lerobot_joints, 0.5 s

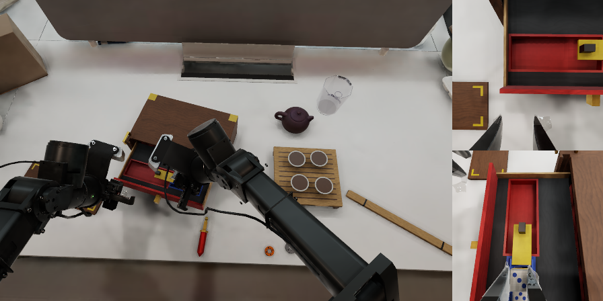R joints 41 128 113 -37 -23 -27, 395 120 115, 17 65 -74, 97 -25 0, 17. L joints -5 87 66 -45 2 9, 351 265 115, 37 -9 -92, -25 -97 0, 26. Camera 154 -3 750, 44 2 -90, 5 -100 0
{"right_j1.pos": 40.6, "right_j2.pos": 128.2, "right_j3.pos": 112.5, "right_j4.pos": -36.9, "right_j5.pos": -22.7, "right_j6.pos": -27.3, "right_grip.pos": 20, "left_j1.pos": -5.1, "left_j2.pos": 86.6, "left_j3.pos": 66.2, "left_j4.pos": -45.3, "left_j5.pos": 2.5, "left_j6.pos": 9.4, "left_grip.pos": 30}

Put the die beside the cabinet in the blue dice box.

{"right_j1.pos": 40.7, "right_j2.pos": 128.1, "right_j3.pos": 108.1, "right_j4.pos": -32.2, "right_j5.pos": -22.7, "right_j6.pos": -27.1, "right_grip.pos": 0, "left_j1.pos": -5.1, "left_j2.pos": 86.6, "left_j3.pos": 66.2, "left_j4.pos": -45.3, "left_j5.pos": 2.5, "left_j6.pos": 9.4, "left_grip.pos": 28}
